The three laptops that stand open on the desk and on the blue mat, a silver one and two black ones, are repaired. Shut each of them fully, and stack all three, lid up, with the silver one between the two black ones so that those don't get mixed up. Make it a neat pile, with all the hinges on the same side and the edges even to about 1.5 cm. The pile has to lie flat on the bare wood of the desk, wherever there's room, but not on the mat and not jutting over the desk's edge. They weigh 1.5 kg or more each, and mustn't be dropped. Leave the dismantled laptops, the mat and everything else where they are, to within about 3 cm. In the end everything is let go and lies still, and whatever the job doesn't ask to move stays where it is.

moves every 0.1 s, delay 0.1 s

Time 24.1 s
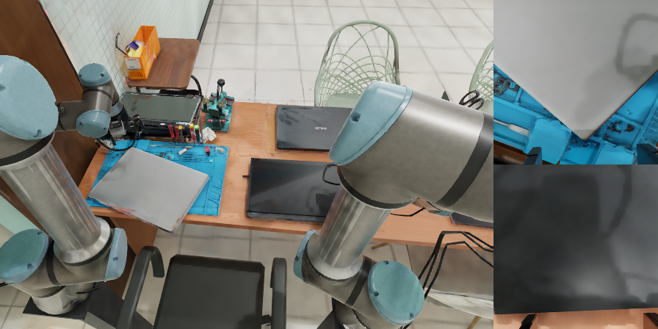C551 R585716387495600499510501599087 L392701439495599515407500464080

R502500499
hold
hold
hold
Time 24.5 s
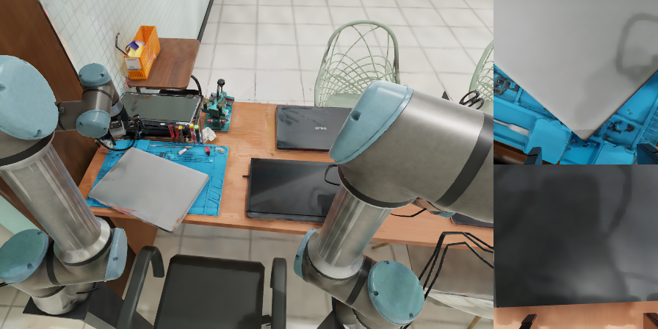C551 R585716387494600499510501599087 L392701439495599515407500464080

hold
R500489500
R500478500500501499500
R498458500500503499500
R496441500501504499500
R472440496501509499500
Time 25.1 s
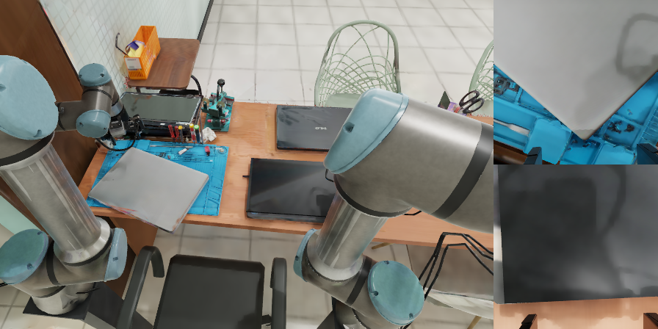C551 R585712387495600499511501599087 L392701439495599515407500464080

R449445491501513500500
R425461487502518500500
R408475484502520500500
R398486482502522501500
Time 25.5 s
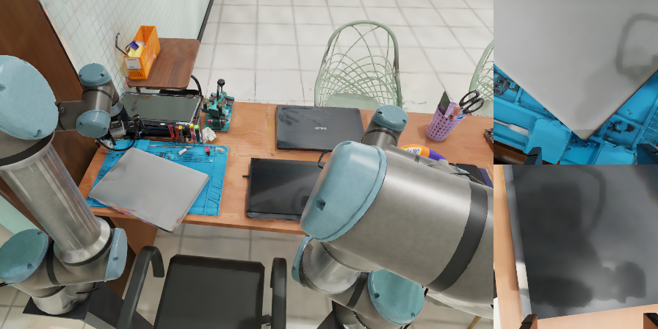C551 R575699385495600501521500598087 L392701439495599515407500464080

R392494479502523501500
R389497479502523501500
R388498479502523501500
R387499478503523501500
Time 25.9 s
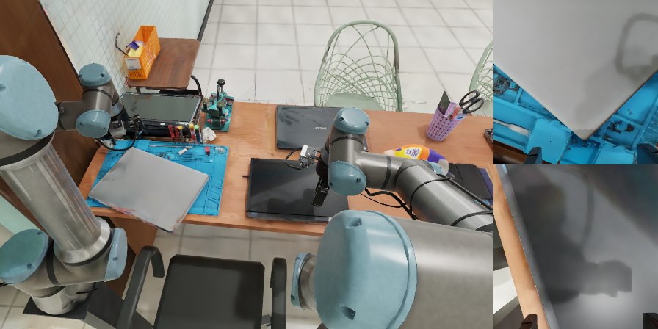C551 R550696381495600503539499592087 L392701439495599515407500464080

R387499478503523502500
R387499479503523502500
R387499479503523502500
R387499479502524502500
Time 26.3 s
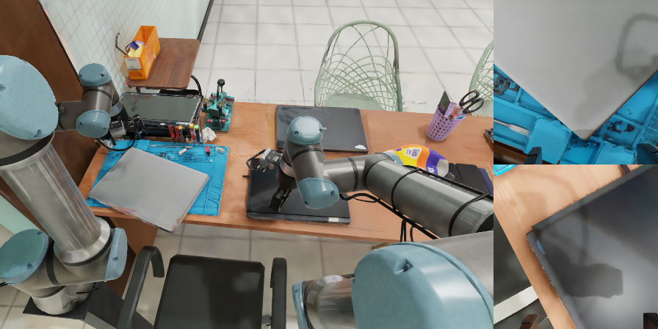C551 R523696376495600506556498583087 L392701439495599515407500464080

R386500479502524502500
R386500479502524503500
R385500479503523503500
R385503479503523503500
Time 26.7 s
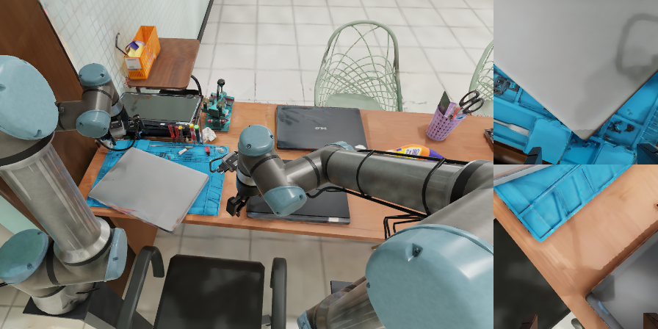C551 R496696371495599509571498570087 L392701439495599515407500464080

R385506479503523503500
R388511479502523503500
R390515479502523503500
R402516481502521503500
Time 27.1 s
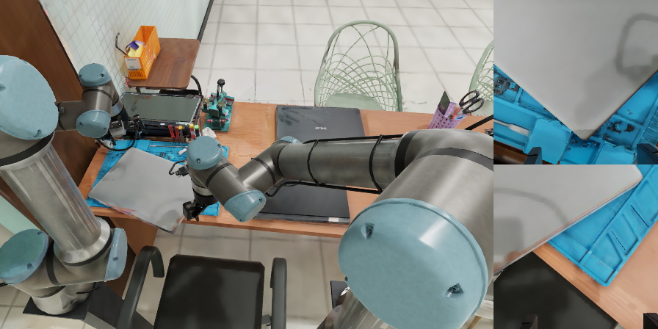C551 R466698365494599512585498553087 L392701439495599515407500464080

R412517483502518503500
R432514487502514503500
R449511490501511502500
R467507493501507501500
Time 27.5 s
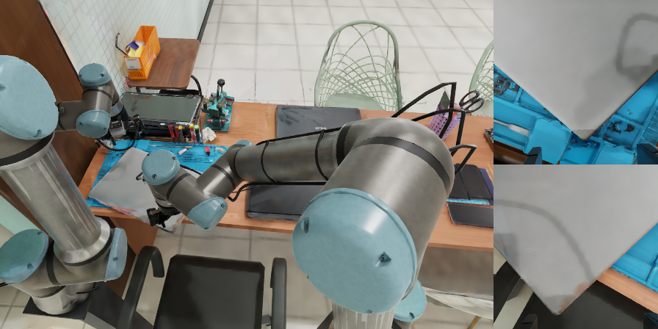C551 R448701362494599514591499541087 L392701439495599515407500464080

R480504496501504501500
R489503498
R494502499
R496501499
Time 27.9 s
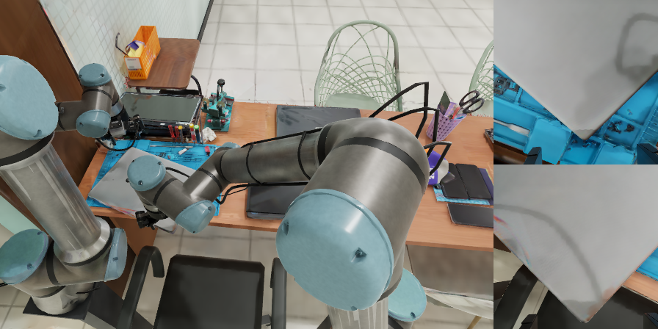C551 R442702360494599515593500537087 L392701439495599515407500464080

R498500500
hold
hold
hold
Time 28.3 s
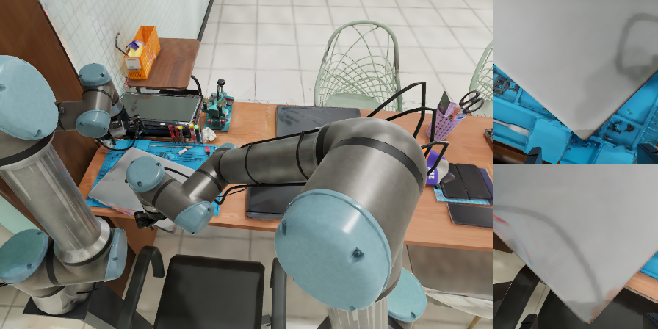C551 R441702360494599516593500537087 L392701439495599515407500464080

hold
R500510500 L501507500499500500500
R501519501 L502513500497499499500
R501530501 L502522500
R502538500 L502528500
R502536500 L502531501
R502532500 L501534500
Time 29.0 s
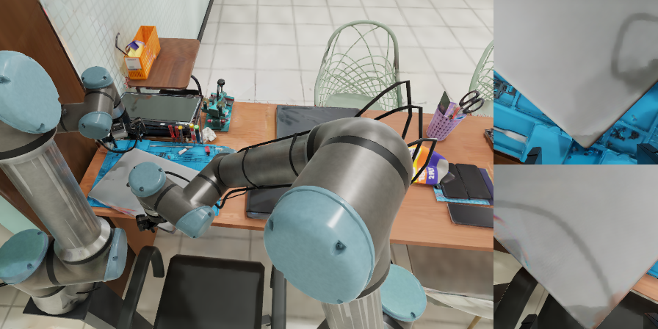C551 R441709360494599516593500537087 L393707439495599513407500463080

R502522500499500500484 L501530500500500500492
R502514500499500500484 L501525500500500500493
R502508500499500500484 L501517500500500500492
R502505500 L500510500
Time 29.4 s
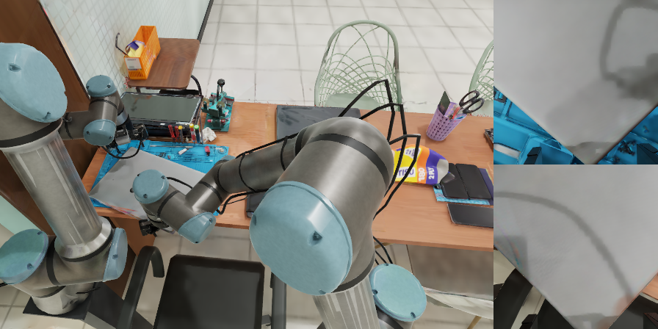C551 R441714360493599516593500537080 L393713439495599512407500463076

R501503500 L500505500
R501502500 L500503500
hold
hold
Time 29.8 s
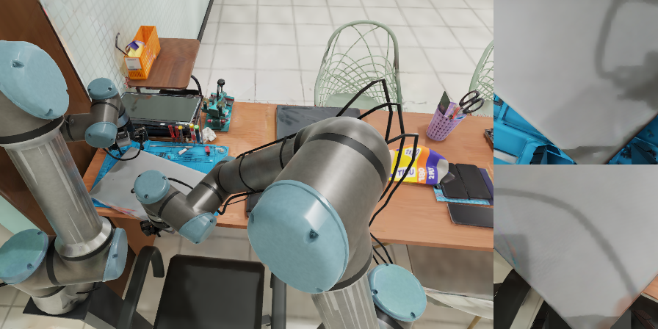C551 R441715360493599515593501537071 L393715439495599512407500463072

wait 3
R500499500500500500491 L500499500500500500491
R500499500500500500491 L501499499500500500491
R499499501500500500485 L501499499500500500485
R499499502501500500486 L501499498500500500485
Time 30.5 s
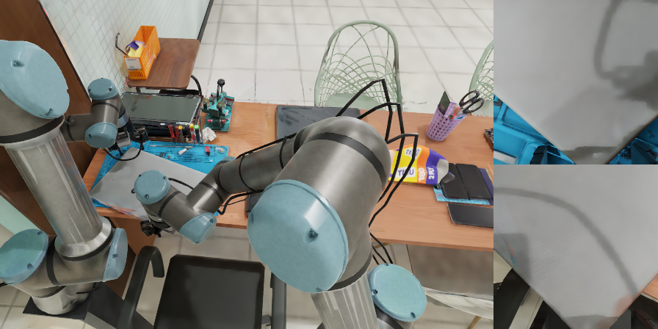C551 R441715360494599515593500537067 L393715439496599513407500463068

R498499503501500500488 L500500497500500501487
R498499503501500500488 L501498497500500501488
R498499502500500500487 L500499497500500501486
R498500502500500500487 L501498497499500501487
